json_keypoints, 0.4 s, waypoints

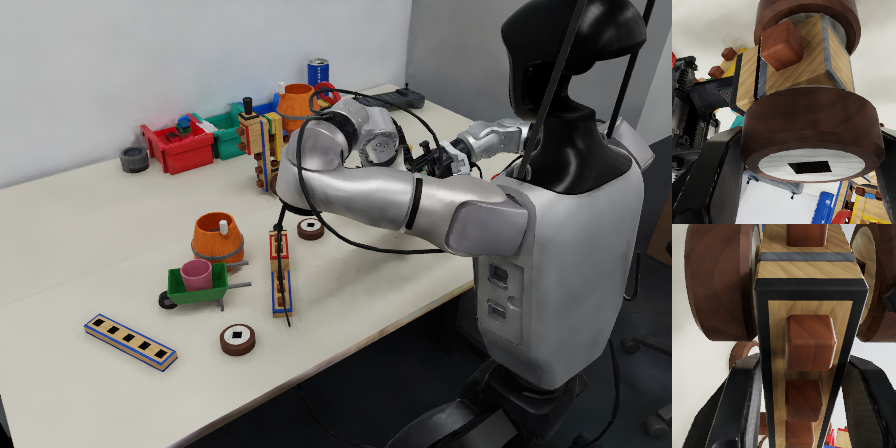R 289 -15 125, 17 93 -34, 18 31 93, 31. L 270 21 153, 28 -50 -82, 46 82 -35, 51. Camera -325 574 625, 67 -49 -57, -59 -81 0
{"right": {"points": [269.1, -126.0, 165.4, 284.6, -22.6, 101.1, 293.7, -6.9, 148.9]}, "left": {"points": [236.4, 81.5, 250.6, 286.4, 50.3, 140.1, 253.7, -8.1, 164.9]}}

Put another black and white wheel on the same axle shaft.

{"right": {"points": [270.1, -123.4, 173.0, 288.2, -13.4, 127.4, 291.4, -7.9, 146.4]}, "left": {"points": [233.3, 79.3, 240.9, 270.3, 32.3, 135.8, 256.2, 7.6, 146.3]}}
